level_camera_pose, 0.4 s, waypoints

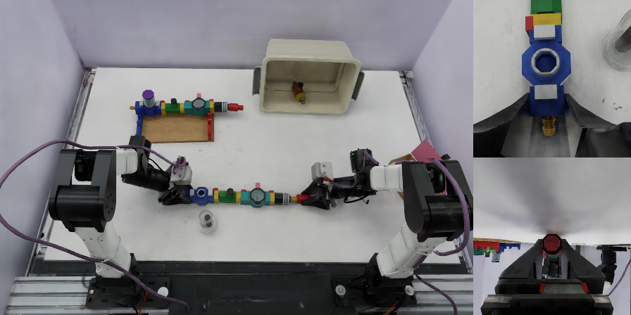R 203 931 439, -90 42 7, -5 5 -100, 25. L -124 930 446, 86 51 -2, -2 0 -100, 30. Camera 954, 1 85 52, 100 -1 0
R551733360410542507495505400025 L469733361586551498498500400030

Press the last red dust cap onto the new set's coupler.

R553734357409541504496501400000 L469733361586550498498499400000
